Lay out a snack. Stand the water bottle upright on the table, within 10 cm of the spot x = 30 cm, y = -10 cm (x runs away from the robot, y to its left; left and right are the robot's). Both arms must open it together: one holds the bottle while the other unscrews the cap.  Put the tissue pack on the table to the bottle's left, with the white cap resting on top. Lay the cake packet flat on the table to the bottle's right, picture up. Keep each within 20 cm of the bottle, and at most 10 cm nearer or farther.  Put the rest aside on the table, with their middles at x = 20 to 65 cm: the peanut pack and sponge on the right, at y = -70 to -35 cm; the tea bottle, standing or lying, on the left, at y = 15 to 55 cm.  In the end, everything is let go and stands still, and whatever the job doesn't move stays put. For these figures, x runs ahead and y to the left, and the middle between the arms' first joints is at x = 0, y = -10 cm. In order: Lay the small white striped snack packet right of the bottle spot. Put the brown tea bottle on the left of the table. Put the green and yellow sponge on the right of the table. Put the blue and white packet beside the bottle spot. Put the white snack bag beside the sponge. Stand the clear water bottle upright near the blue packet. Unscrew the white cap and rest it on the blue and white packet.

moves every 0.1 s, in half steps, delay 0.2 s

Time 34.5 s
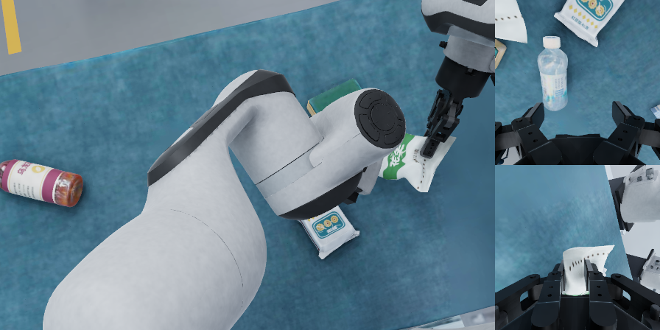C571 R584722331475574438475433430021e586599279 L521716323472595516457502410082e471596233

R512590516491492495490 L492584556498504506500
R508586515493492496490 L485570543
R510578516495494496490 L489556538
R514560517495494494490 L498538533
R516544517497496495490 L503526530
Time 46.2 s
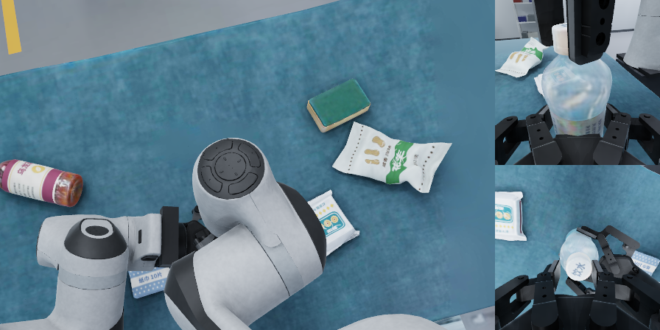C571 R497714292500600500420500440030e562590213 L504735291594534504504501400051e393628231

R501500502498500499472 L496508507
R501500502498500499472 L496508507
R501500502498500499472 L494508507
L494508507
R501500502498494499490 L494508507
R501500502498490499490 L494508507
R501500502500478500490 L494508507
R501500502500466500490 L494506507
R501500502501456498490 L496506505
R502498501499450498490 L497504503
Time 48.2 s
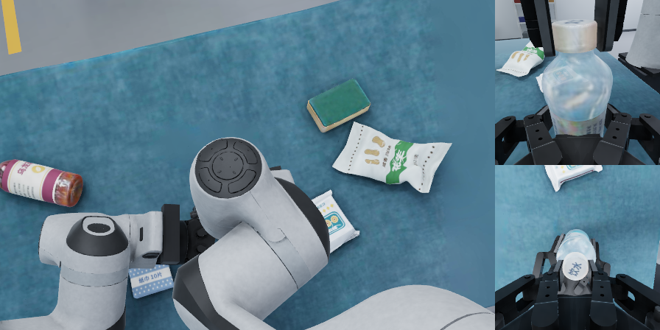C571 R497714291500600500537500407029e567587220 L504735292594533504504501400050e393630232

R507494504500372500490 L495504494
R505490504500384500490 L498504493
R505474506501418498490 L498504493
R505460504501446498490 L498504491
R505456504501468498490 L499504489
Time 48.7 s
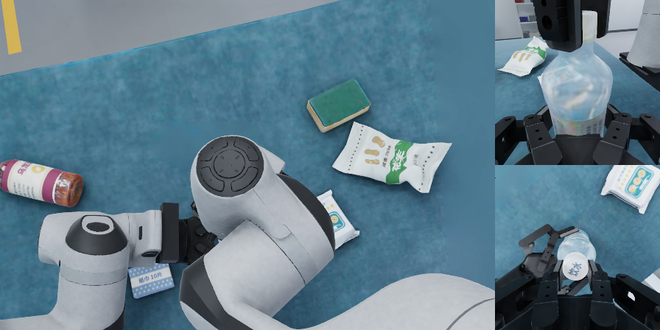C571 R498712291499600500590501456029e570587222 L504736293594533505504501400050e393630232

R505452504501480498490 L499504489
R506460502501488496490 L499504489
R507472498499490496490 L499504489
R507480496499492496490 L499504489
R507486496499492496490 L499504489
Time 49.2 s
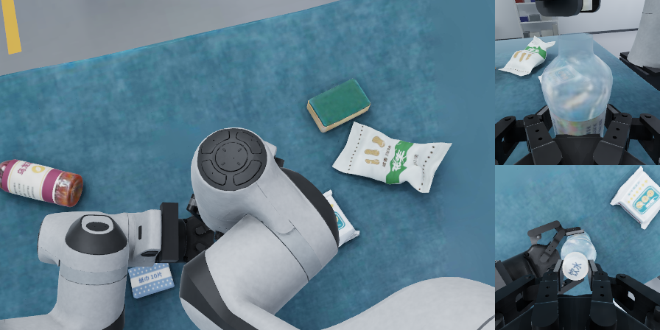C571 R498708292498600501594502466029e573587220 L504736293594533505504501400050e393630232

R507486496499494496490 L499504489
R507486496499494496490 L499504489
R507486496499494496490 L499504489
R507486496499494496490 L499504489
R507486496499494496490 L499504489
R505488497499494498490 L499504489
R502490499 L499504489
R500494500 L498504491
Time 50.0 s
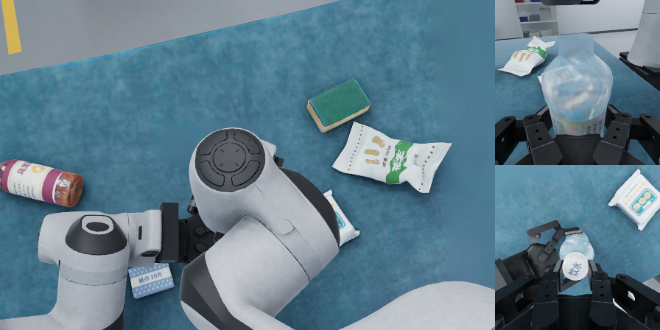C571 R499707292500600501595501468029e573587219 L504736293594533504504501400050e393630232

R500498500 L498504491
L498504491
L498504491
L498502491499500502535
L498502491499500502535
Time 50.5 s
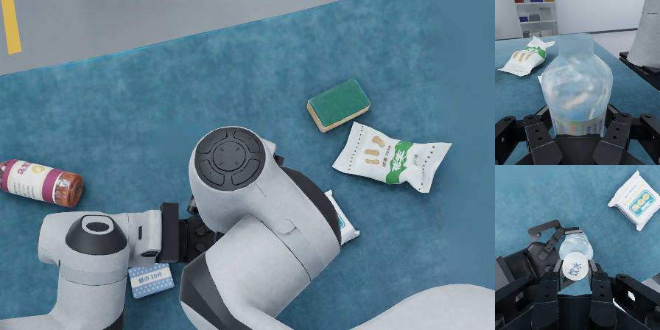C571 R499706292500600501595501468029e574587219 L504736293594533504504501400050e393630232

L498502491499500502535
L499500498499500502527
L480494504501500502518
L462488507501500502509
L429480506
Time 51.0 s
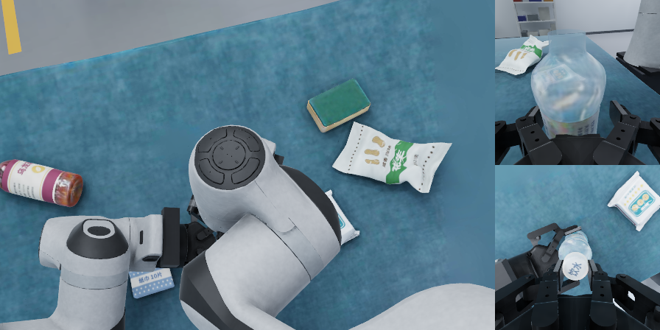C571 R499706292500600501595500469029e574587219 L504736290594533503503500400084e393629230

L403472504
R481502494 L378458503
R462502487 L363448503
R424502475 L353432502
R394504464 L348420500
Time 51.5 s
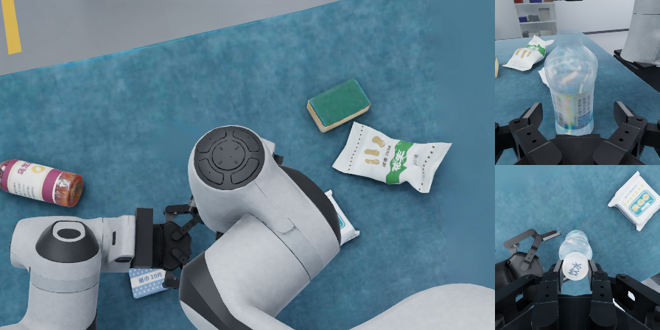C571 R498705291499600501595501470029e573587220 L489733290594533504504502400085e394622222

R371510457 L346412500
R363516455498502499490 L345404502
R368538460496496499490 L349404501498502506500
R376558467496492501490 L353404502498502506500
R391592474496482501490 L372414503
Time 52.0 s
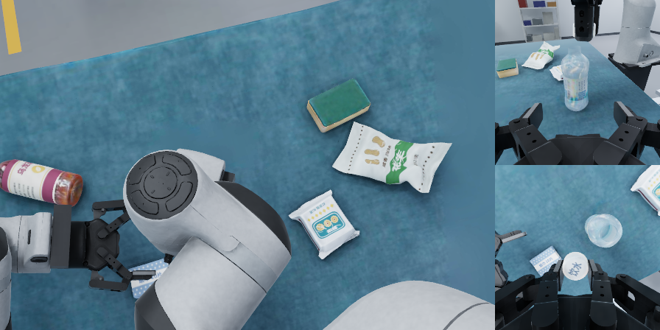C571 R479705284501600502596500472029e566587228 L460720289594532505505502400085e400610209

R401618476495474503490 L388422504
R415632479494472505490 L421438507
R423636479492474506490 L445452509
R439622480492482506490 L472466508
R449608483494490507490 L487476509
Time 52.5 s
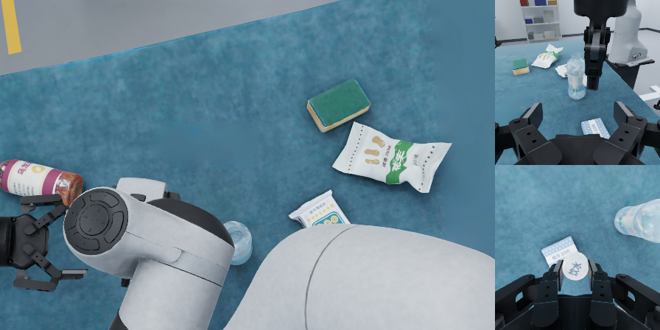C571 R466722281503600503599497490029e554590246 L440709288594534505505502400085e405604203

R460590488496498507490 L494482507
R467580490496502507490 L496484507
R472566489496504507490 L496484507
R476556491498506508490 L495484509
R476542491498506508490 L495484509
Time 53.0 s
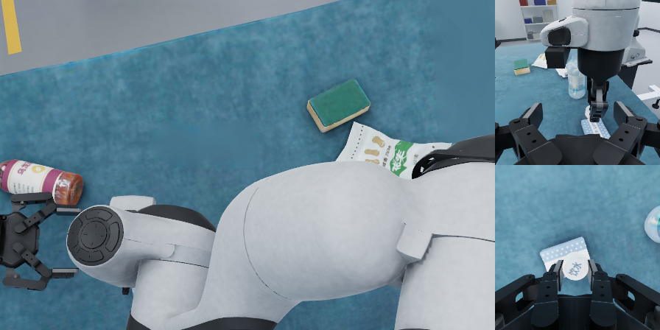C571 R463739280504600501600496497029e544596261 L439708288594534505505501400085e406603203

R476530491498506508490 L495486509
R476518491498504508490 L496486507
R478510491497504510490 L496488507
R478506491499504510490 L498490508
R480504490500506508490 L498492506
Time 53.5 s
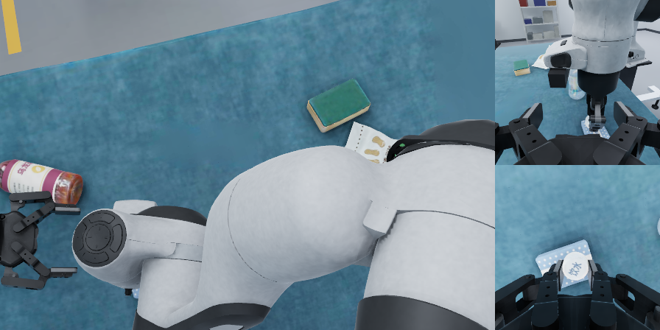C571 R462744280504600501600496497029e541599265 L439707288594534505504501400085e406603203

R482504490500506508490 L500492506
R483504489498506508490 L500492506
R483504489498504508490 L500492506
R483504489498504508490 L500492506
R483504489498504508490 L500492506
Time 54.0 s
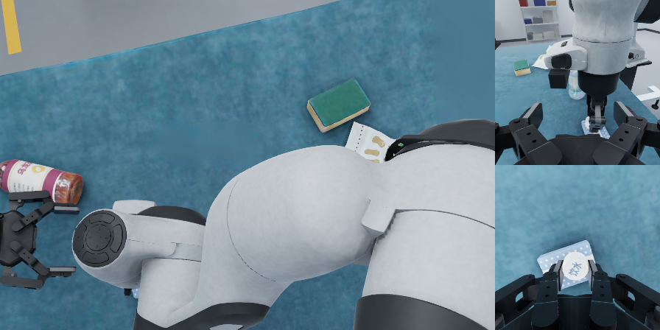C571 R462744280503600501600497496029e541600265 L438707288594534505504501400085e406603203

R483504489498504508490 L500492506
R483504489498504508490 L501494504
R486504490498504506490 L501496502
R492504491
R495502494
R497500497
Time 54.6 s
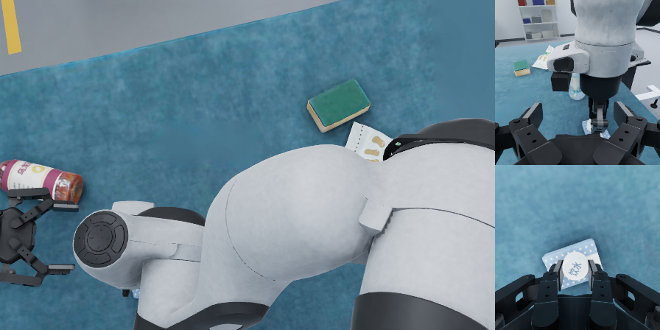C571 R460744279501600500600499495029e540600266 L438706289594535504503501400085e406603203

hold
hold
hold
hold
hold
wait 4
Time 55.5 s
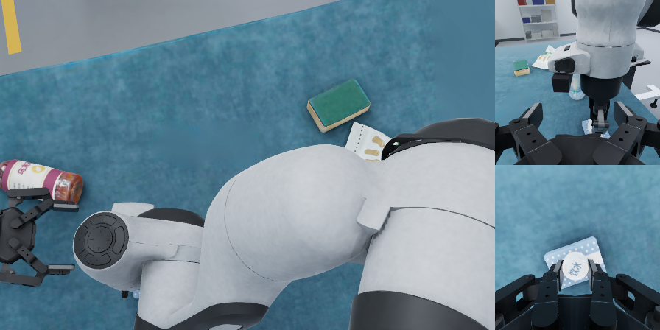C571 R460744279500600500600500495029e540600266 L438706289594535504503501400085e407603203

hold
R502500501500500500527
R502500501500500500527
R502500501500500500527
R502500501500500500519
R502482501500500500511
R502462501
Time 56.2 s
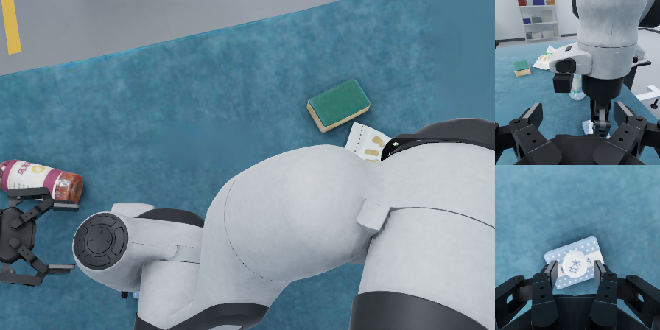C571 R460744279500600500600500495053e541600266 L439706289594535504504501400085e407603203

R502426501
R505394504
R513370506
R519360506504498495500
R522372502504496495500
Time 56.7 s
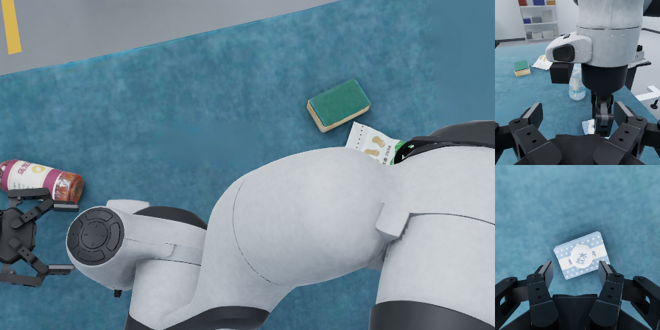C571 R457735279498600499600502493055e545597262 L439706289594534504504501400085e407603203

R525388499502496494500
R526418497502496494500
R524442497500496494500
R522464496497496495500
R521480494497496495500
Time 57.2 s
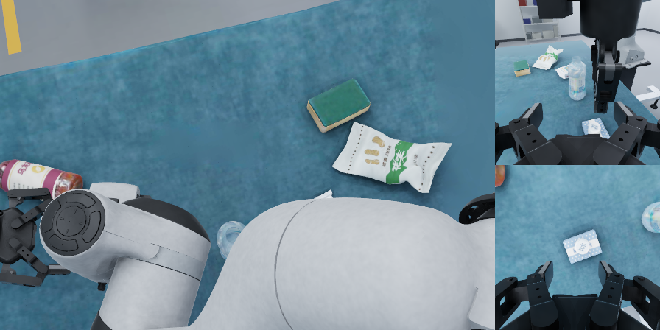C571 R457717280498600502600502493055e552590250 L439706289594534504504501400085e407603203

R518488495495496494500
R519490493497498495500
R517490493497498495500
R515490492497498497500
R515490492497498497500
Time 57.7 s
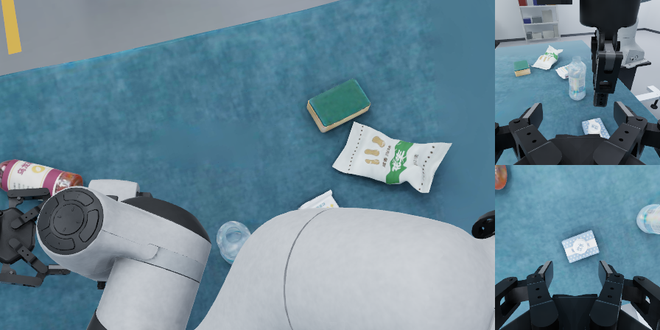C571 R458716280498600502600502493055e553590248 L438706289594534504504501400085e407603203

R515490492497498497500
R517490493497496497500
R517490493497496497500
R516490494
R516490496
R514492496
R513492498
R511494497
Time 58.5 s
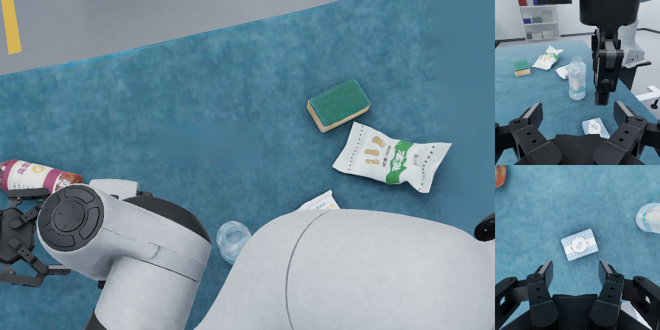C571 R459715279499600500600501494055e554589247 L438706289594534504504501400085e407603203

R511496497
R511496497
R511498497
R509498497
R509498497
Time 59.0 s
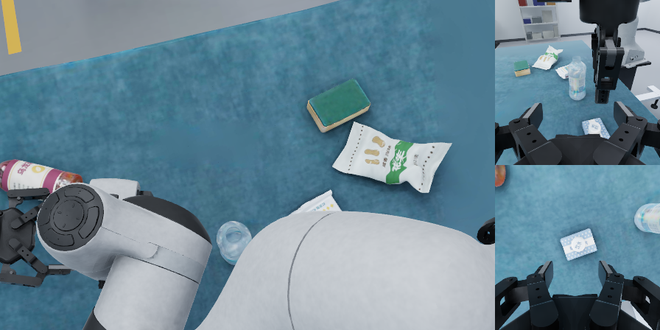C571 R459715279499600500600501494055e554589246 L438706289594534504504501400085e407603203

R507498498
R507498498
R507498498
R507498498
R507498498
R507498498
R506498500
R504498501
hold
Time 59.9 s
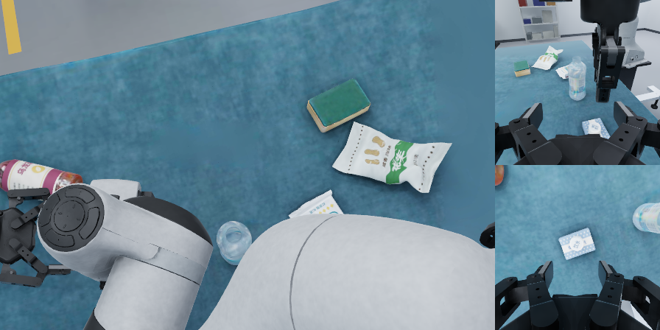C571 R460714279500600500600500495055e554589246 L439706289594534504504501400085e406603203

hold
hold
hold
hold
hold
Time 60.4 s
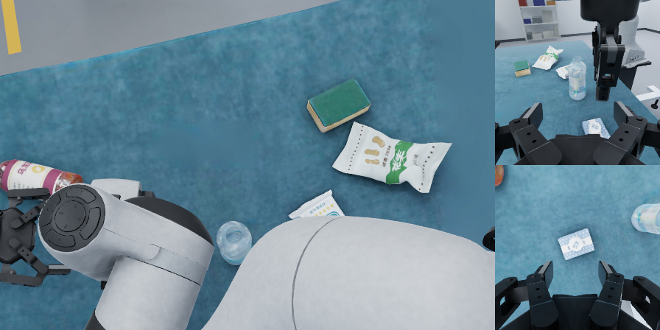C571 R460714279500600500600500495055e554589245 L438706289594534504504501400085e406603203

hold
hold
hold
hold
hold
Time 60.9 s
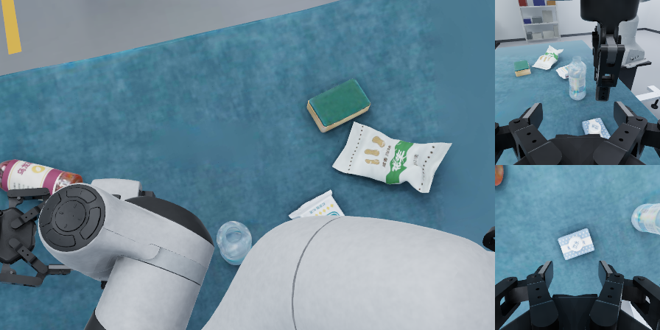C571 R460714279500600500600500495055e554589245 L438706289594534504504501400085e406603203

done
